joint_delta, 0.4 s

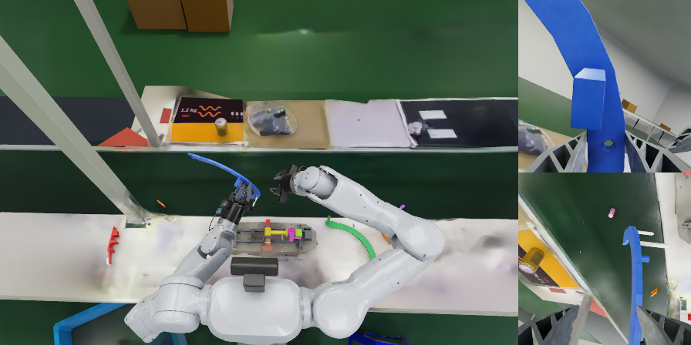R joints 16 -32 -14 -114 -111 -40 -19, 449 -46 325, 39 55 -74, -92 31 -25, 40. L joints 97 -55 -59 -125 -51 -11 16, 444 50 316, 91 -38 18, -42 -76 49, 26. Camera -124 -32 1317, 53 4 -85, 3 -100 -2

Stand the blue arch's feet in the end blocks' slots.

R502500498500501501501501 L490448514511514494512474
